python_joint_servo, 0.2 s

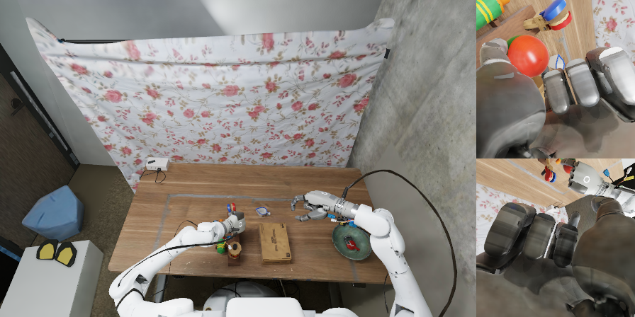R joints -62 -62 38 -134 27 -11 57, 386 -161 470, -9 58 -81, -97 -23 -6, 24, tips -56 -145 233, -53 -176 233, -29 -144 135, -8 -146 131, 11 -151 124. L joints 29 58 39 -131 72 -33 -35, 493 88 170, 63 33 -71, 50 -86 4, 54, tips -74 135 225, -75 202 225, -32 151 125, -12 153 123, 9 160 116. Camera -103 62 1332, 67 0 -75, 0 -100 0
right.servo_j([-1.080, -1.084, 0.664, -2.341, 0.469, -0.193, 0.986])
right.gripper.move(0.024)
right.move_thumb(-0.056, -0.145, 0.233)
right.move_index(-0.053, -0.176, 0.233)
right.move_middle(-0.029, -0.144, 0.135)
right.move_ring(-0.008, -0.146, 0.131)
right.move_little(0.011, -0.151, 0.124)
left.servo_j([0.500, 1.005, 0.679, -2.280, 1.256, -0.575, -0.616])
left.gripper.move(0.054)
left.move_thumb(-0.074, 0.135, 0.225)
left.move_index(-0.075, 0.202, 0.225)
left.move_middle(-0.032, 0.151, 0.125)
left.move_ring(-0.012, 0.153, 0.123)
left.move_little(0.009, 0.160, 0.116)

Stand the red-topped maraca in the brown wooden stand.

right.gripper.move(0.025)
left.servo_j([0.500, 0.999, 0.683, -2.276, 1.257, -0.573, -0.619])
left.gripper.move(0.012)
